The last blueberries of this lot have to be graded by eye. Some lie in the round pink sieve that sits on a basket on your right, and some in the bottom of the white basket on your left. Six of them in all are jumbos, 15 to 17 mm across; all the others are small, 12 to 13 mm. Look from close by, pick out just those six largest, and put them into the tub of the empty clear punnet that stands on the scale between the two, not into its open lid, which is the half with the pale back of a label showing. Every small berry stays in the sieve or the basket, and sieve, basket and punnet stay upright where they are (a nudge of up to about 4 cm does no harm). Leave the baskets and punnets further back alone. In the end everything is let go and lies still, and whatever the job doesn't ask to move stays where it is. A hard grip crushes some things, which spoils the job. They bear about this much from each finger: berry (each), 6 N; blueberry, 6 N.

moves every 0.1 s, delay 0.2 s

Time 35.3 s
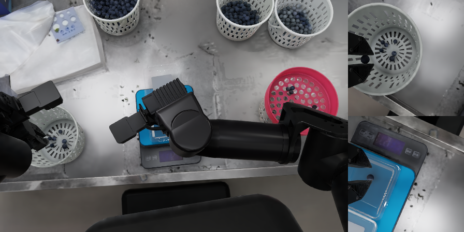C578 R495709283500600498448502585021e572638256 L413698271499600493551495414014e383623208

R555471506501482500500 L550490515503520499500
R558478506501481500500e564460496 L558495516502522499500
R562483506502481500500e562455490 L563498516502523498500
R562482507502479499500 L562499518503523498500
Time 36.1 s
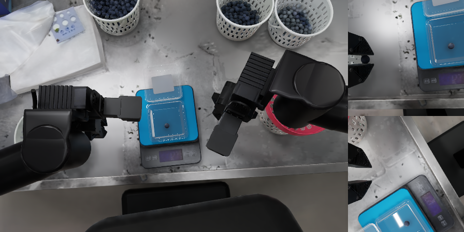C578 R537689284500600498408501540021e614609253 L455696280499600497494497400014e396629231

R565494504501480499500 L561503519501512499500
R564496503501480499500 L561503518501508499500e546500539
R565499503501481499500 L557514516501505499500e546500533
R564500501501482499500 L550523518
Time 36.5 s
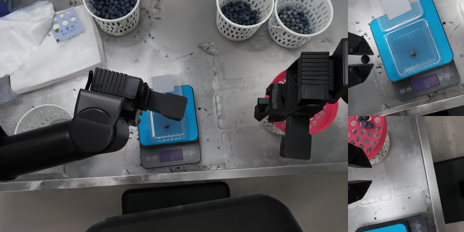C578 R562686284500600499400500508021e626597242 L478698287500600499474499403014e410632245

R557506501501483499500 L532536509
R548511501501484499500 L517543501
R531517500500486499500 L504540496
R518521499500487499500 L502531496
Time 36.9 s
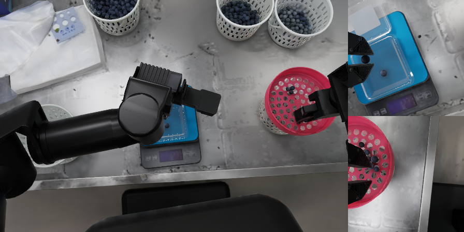C578 R586689284500600500402500480021e629591236 L494709294500600501471501404014e426635252

R505518498500488500500 L502520497
R500512498500490500500e498509502 L502513497
R498506500500494500500e499507501 L503506499
R498502499 L502502499
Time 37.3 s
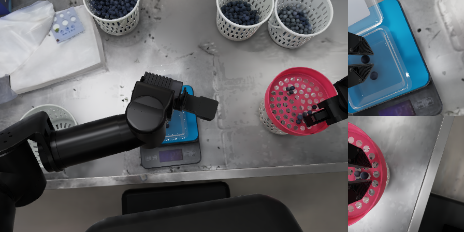C578 R594696284501600500407501462021e629592236 L494720293500600500471500404014e428639249

L502500499
L502500499
L502500500
L502500500
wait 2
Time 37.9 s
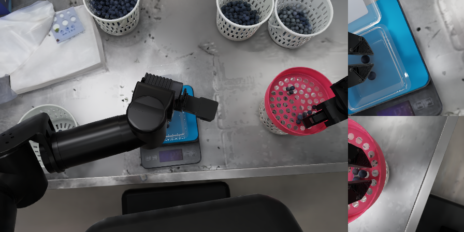C578 R593697284501600500409501459021e629594236 L494721293500600500471500404014e429639248

hold
hold
R500506500 L500500500500500500511
R500513501 L500500500500500500511
R499512499 L500496500500500500508
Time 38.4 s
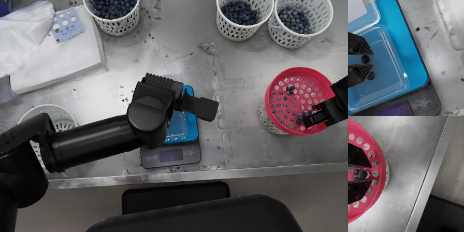C578 R593698284501600501409501459021e629594237 L495721293500600500471500404015e429639248

R499509497 L500493500
R500505498500500500492 L500481501500502500500
R500503497499500500492 L498471501500505500500
R500502497499500500494 L493459503501508500500
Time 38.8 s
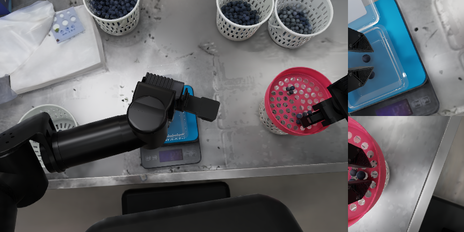C578 R593701285501600501409502459020e628595237 L495719292501600499471499404024e428638249

R499501498 L488451501501509500500
R499493499 L468458497502510500500
R499486499 L450469493501511499500e442470493
R500473503 L436484487500511500500e434468480
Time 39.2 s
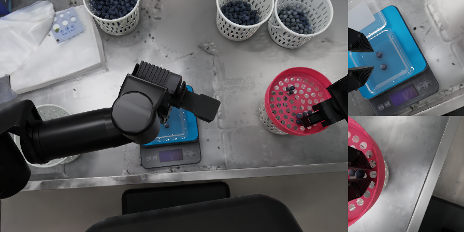C578 R593701284501600500409501459014e628595237 L492703291501600499459499409024e420632251

R499463505 L432490489502512501500
R500475506 L431495485500512501500
R501492505 L431495486499512500500
L430496486499513500500
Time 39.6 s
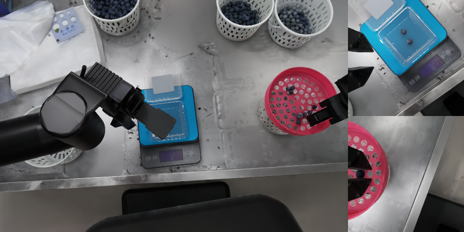C578 R593691284501600499409501459014e629592236 L470696285503600499442501419024e397620243

L429497487500513501500
L429499488500512501500
L429500490500512501500
L430504490500512501500
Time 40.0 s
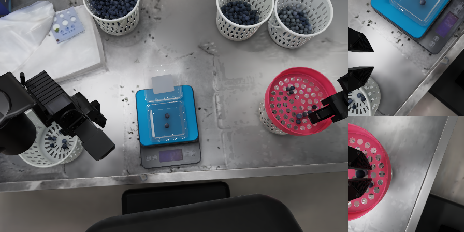C578 R593690285501600500409501459014e629592236 L445695278505600497425501434024e380606227

L431508490500512501500
L447529490500511501500
L463548491500511501500
L486554488498512500500
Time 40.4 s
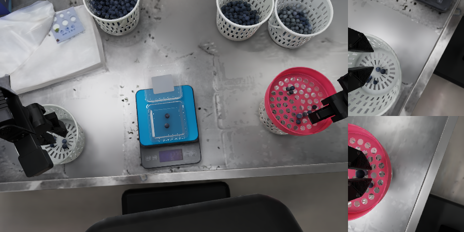C578 R593690285501600500409501459014e629592236 L419699274504600497413502451024e374597217

L499551490497511500500e511530513
L505541493498510499500e512528511
L505535493498508498500
L502524495499508499500
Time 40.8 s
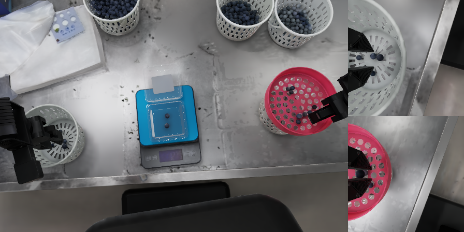C578 R593690285501600500409501459014e629592236 L413718272503600496406502467024e377604220

Re501494500 L501515497499507500500
Re501494500 L501507498499503500500
L501502500
hold
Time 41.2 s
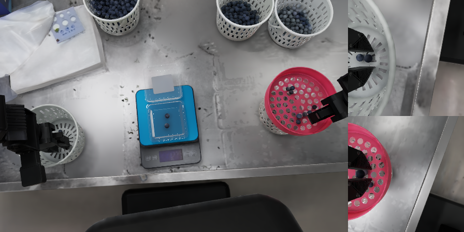C578 R593690285501600500409501459014e629591237 L414727270504600493403502476024e379610223

hold
hold
hold
hold
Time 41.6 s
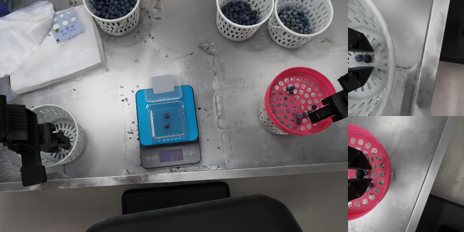C578 R593690285501600500409501459014e629591237 L414728270504600493403502476024e380610224

hold
R490496500500504501500 L500507500
R480492501500509500500 L500513499
R467490502500512500500 L501512498
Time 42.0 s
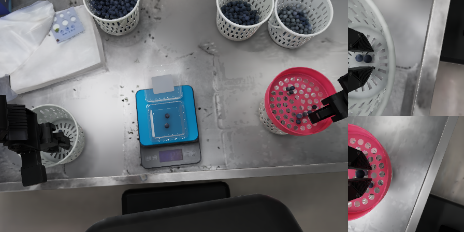C578 R592689285501600500408501460014e629591237 L414728270504600494403503476024e380610224

R456490502500513500500 L501509497
R446495502500515500500 L500505499500500500490
R439499502500516501500 L500502498500500501490
R436503499499517501500 L500501499500500501492
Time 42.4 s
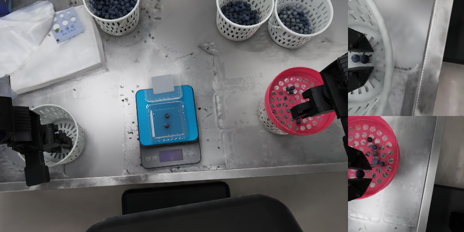C578 R577685286502600501402502479014e627593240 L414732270504600494403503476023e381612225

R437505499499519500500
R436507499499520501500e477533522 L500494499
R435509498499521501500e471538522 L500486499
R434512499499522502500 L497471503
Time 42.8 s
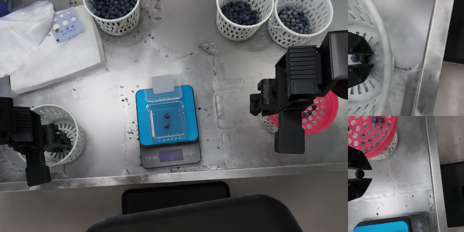C578 R552686288502600501400502509014e620600249 L414732270504600494403502476015e381611224

R435513500499522502500 L496459506
R436514500499522501500 L495448509
R436516499499522500500 L494441509
R436516499498522501500 L493447510
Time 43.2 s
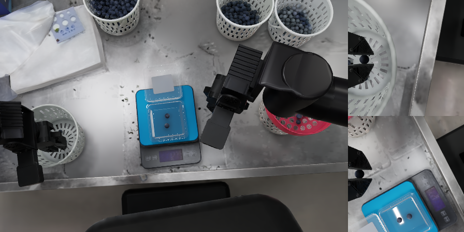C578 R526690290501600501410501543014e605615258 L414719269504600492403502476014e378606222

R437516499498522501500 L494456509
R443526500499521500500 L497476506
R448535498499519500500e440516505 L497491504
R469544497499519500500e457514497 L499498501
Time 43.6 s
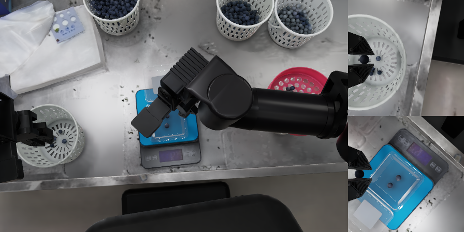C578 R501697292500600500429500571014e582628264 L413700272504600493403502476014e375598218

R486546499500518499500 L499499500
R498542496498516499500
R499534494498515500500
R500522497499513500500
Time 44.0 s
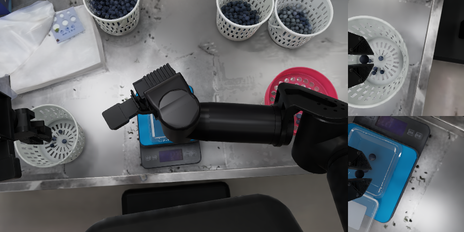C578 R489713292500600501451500587014e565635262 L413699272504600494403502476014e374598218

R499514496499511500500
R499506499499506500500
R499502499
hold
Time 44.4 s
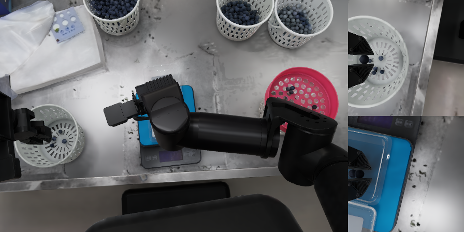C578 R489722291500600500466500594014e560639258 L413699272504600494403502476014e374598218

hold
hold
hold
R500500499500500500510
R500500500500500500510
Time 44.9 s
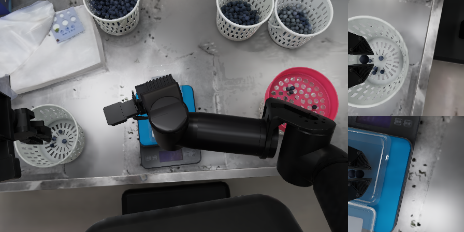C578 R489722291500600499467501594014e560639257 L413699272504600494403502476014e374598218

R500500500500500500507
hold
hold
hold
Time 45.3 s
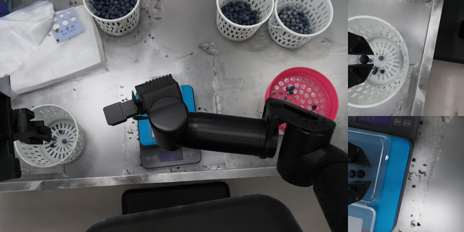C578 R489722291500600499467501594022e560639257 L413699272504600494403502476014e374598218

hold
R500497500
R500493500
R500482501501498500500 L509496502
R500473501501495500500 L518491504
R503461502501493500500 L535489507501502499500
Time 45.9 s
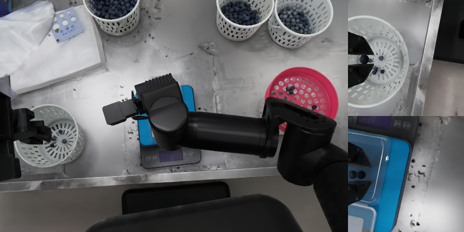C578 R489720291500600498467502594023e560638259 L413699272503600494403501476014e374598218

R508453503501492500500 L545489510
R525455503501491500500 L557493510
R541461501502491500500e550468517 L562498512501503499500
R554474500501490500500e561468507 L567501510501504499500
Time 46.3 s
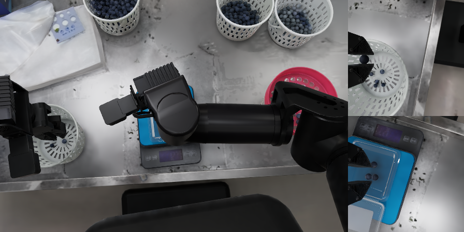C578 R492704290500600498458502591023e568632264 L426695275502600494403501476014e377601223

R559480501502488500500 L567501508501503499500
R562486499501489500500 L567502506501503499500e531534528
R560485498501489500500 L566503505501503499500e535535528
R561485498501489500500 L569504503500503498500
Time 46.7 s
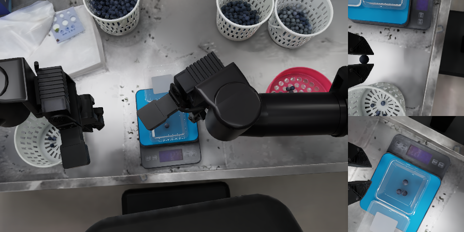C578 R513694289500600499443501582023e591621265 L450695280501600496402500478014e385611235

R560486497500489500500 L567504503500503499500
R561488499501489500500 L567504503
R562489500501488500500 L566504504500503499500
R564493499501489499500 L561515504501503499500
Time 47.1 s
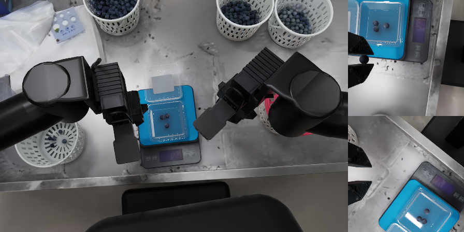C578 R538688287500600499429501571023e614609253 L475696283501600497402500480014e401623245

R564495501501490499500 L556526503
R564499500500490499500 L535537499500502500500e534509512
R565501501501491499500 L518543497e522506505
R557507500500492499500 L503538499500502502500
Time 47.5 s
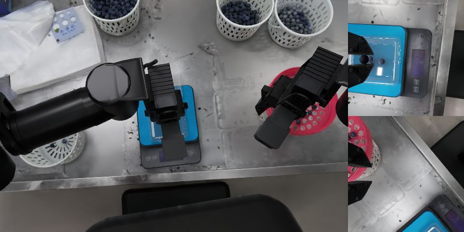C578 R562686286500600499417501556023e628596238 L497704286502600499402501483014e418630253

R550513499500492499500 L502531498
R532520499500492499500 L502522497
R520525497499493499500 L501514497500501501500
R506521496499494500500 L502507497
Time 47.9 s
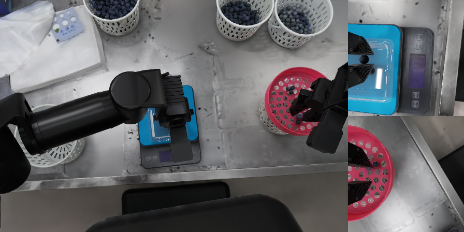C578 R584690287501600500410500544023e632589230 L500718286500600499401500484014e424632254

R503515496499495500500 L502503497
R500508497500497501500 L502501498
R501504498 L501501499
R501501498 L501501499
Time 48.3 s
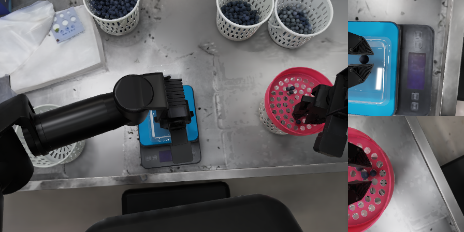C578 R587697286501600500407501536023e631591231 L500720286500600500401500485014e425632254

L502501498
L502500498
hold
hold
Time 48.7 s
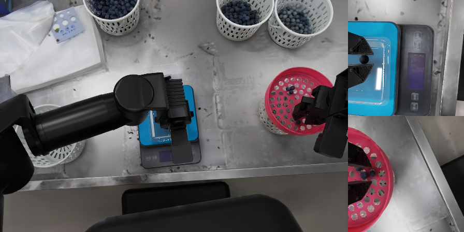C578 R587697286500600500407500536023e631591230 L500721285500600500401500485014e425632254

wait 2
R500500502 L500500500500500500509
R499499504 L500500500500500500509
R499500502 L500497500500500500506
R499500499 L500493500
L499481501500497500500
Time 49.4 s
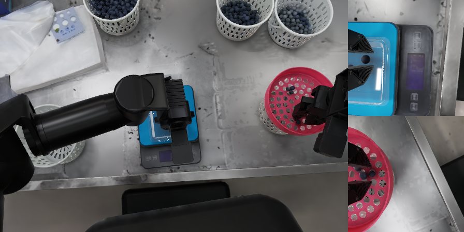C578 R587697286501600500407501536023e631591231 L500720285500600499401500485021e425632254

L498470503501494500500
L494458504501492499500
L488450502500491499500
L466459502501490499500
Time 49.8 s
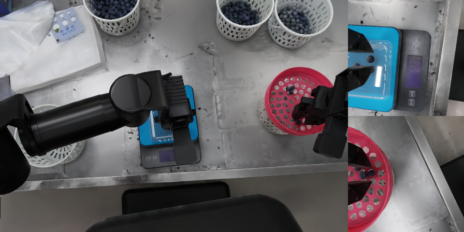C578 R587697286500600500407500536023e631591231 L500711284499600499402499480022e421631253

L448472501501489500500
L432487498500486501500
L431494497501486500500e445476470
L429498495500485501500e448472467
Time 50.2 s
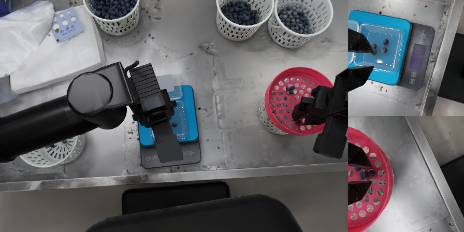C578 R587697286500600500407500536023e631591231 L486697284501600499406501466022e407626248

L428497496500485502500
L429497496500484501500
L428498494500484501500
L428500492500484502500
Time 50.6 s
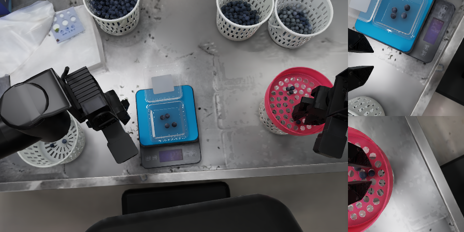C578 R587697286500600500407500536023e631591231 L459695282502600500415501447022e388616235

L429501491500484502500
L429504490500484502500
L429508490500484502500
L444529491499485502500
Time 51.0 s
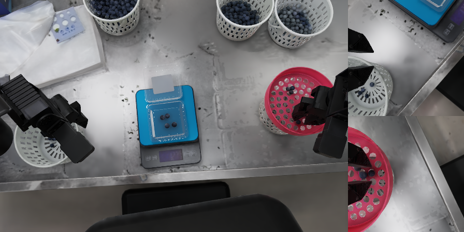C578 R587697286500600500407500536023e631591231 L433696279502600500429501430022e376604220

L459547492499486502500
L482554491498487500500
L496552494498488500500
L503543496499490500500e510530503
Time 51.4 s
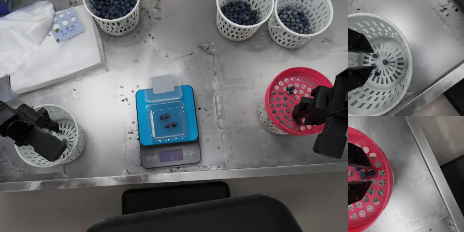C578 R587697286500600500407500536023e631591231 L413709276500600501446501416022e374600213

L503536496499491500500e510527500
L502526495499491499500
L502517496499493500500
L500507501500496500500
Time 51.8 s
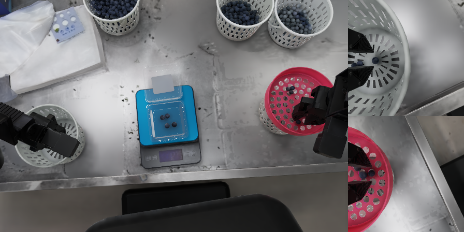C578 R587697286500600500407500536023e631591231 L413725275500600500459500409022e377610214

L501502501
hold
hold
L499499502
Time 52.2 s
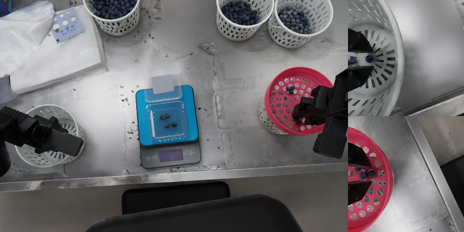C578 R587697286500600500407500536023e631591231 L413728275500600499463500407022e378612215

L499499502
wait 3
R500506500 L499506500
R500513501 L499513499
R500512500 L500513498
R500508499 L501509497
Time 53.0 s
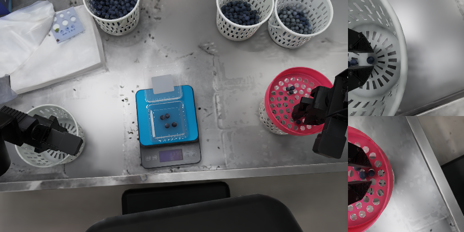C578 R587699286500600500407500536023e631592231 L413729276500600500464500407022e379613215

R500504500499500499490 L501504499500501500490
R500502500499500499490 L501502498500501500490
R500500501500500500492 L501502498500500500493
L501501498
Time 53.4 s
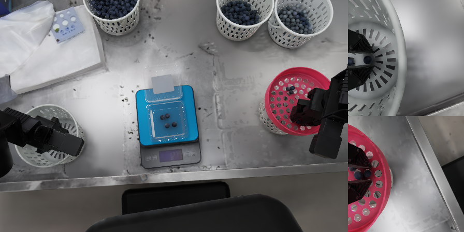C578 R587702286501600500407501535018e630593232 L413732275500600500463500407017e379614215

L501501498
L501501498
hold
hold
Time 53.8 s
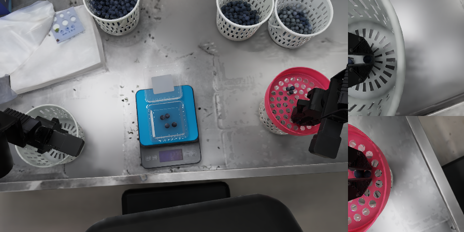C578 R587702286501600500407501536013e630593232 L413732275500600500464500407013e379614215

hold
R500493500 L500493500
R499485500 L500486500
R499472503 L498470502
R499462505 L496458504
